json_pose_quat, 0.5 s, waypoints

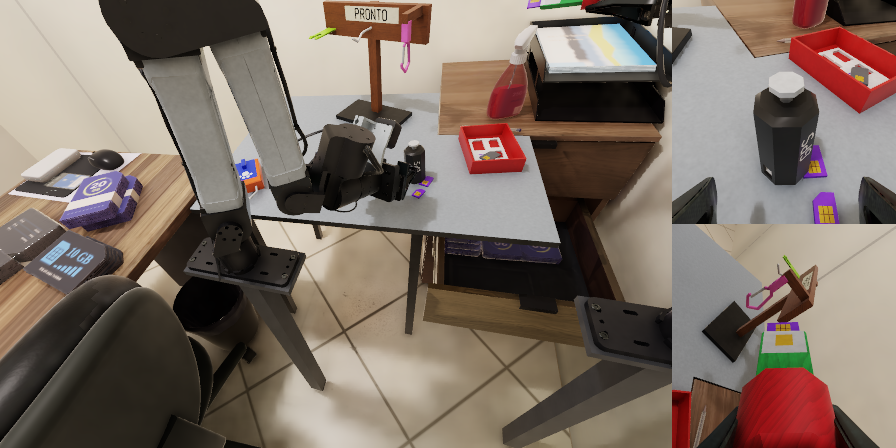R 369 -192 296, 37 91 -21, 62 -7 78, 40. L 242 76 63, 84 -42 -35, -41 -90 10, 68. Camera -241 4 438, 62 29 -73, 28 -95 -14
{"right": {"position": [0.369, -0.192, 0.296], "rotation": [0.079, -0.381, -0.677, -0.624], "gripper": 0.040}, "left": {"position": [0.242, 0.076, 0.063], "rotation": [0.160, 0.807, -0.148, 0.548], "gripper": 0.068}}

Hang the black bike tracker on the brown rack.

{"right": {"position": [0.370, -0.192, 0.295], "gripper": 0.033}, "left": {"position": [0.252, 0.071, 0.063], "rotation": [0.166, 0.802, -0.140, 0.557]}}
